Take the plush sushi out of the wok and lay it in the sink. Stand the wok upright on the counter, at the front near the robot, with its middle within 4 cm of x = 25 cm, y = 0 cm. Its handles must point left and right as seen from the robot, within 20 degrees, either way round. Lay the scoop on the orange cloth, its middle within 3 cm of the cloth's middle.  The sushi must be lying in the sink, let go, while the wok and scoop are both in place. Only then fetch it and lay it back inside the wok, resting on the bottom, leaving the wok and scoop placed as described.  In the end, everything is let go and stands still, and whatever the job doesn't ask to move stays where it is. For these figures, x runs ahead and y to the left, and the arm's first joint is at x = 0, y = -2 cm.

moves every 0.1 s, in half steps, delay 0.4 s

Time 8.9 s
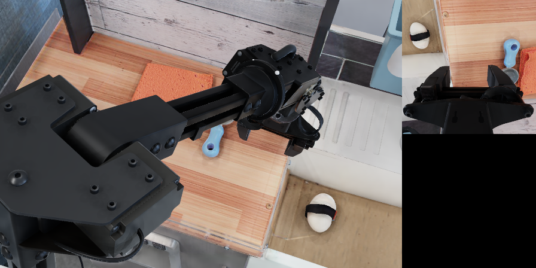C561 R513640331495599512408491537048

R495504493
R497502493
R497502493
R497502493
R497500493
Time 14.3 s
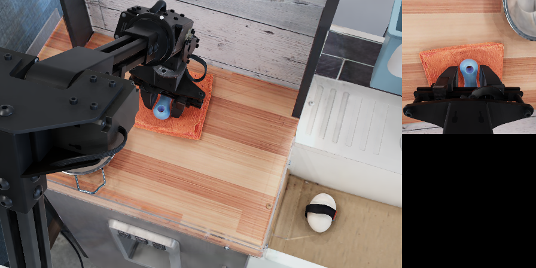C561 R486648345488599505407487534045

hold
R504474503
R509448506
R476446498499482496500
R441450488497464493500
R403470488495446491500
R380488492494434489500
R379498494491436490500
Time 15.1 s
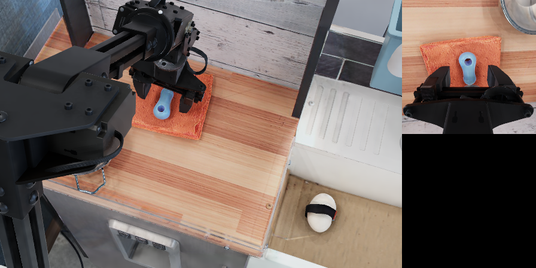C561 R486644347490599508406488533048

R389502496491440490500
R424512494491456492500
R450518494491472494500
R479514491490486496500
R493504493492494499500
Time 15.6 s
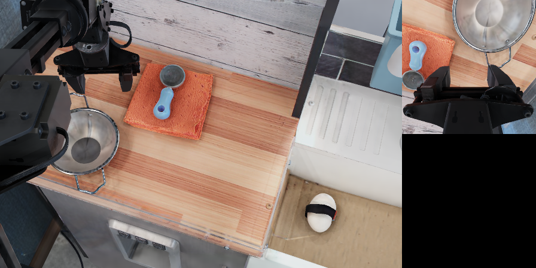C561 R461639348497600507401498485048

R499498494494498499500
R499498494
R499500494494498499500
R499500494494498499500
R499500492494498499500
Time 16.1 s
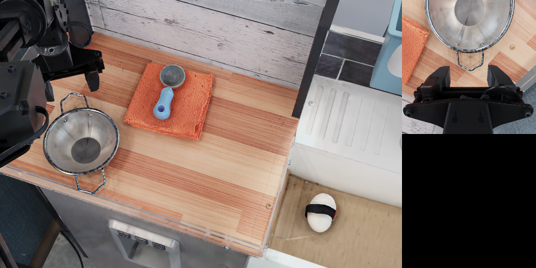C561 R455641348498600505403500474048

R501500494
hold
hold
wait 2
R501508496
R500520490
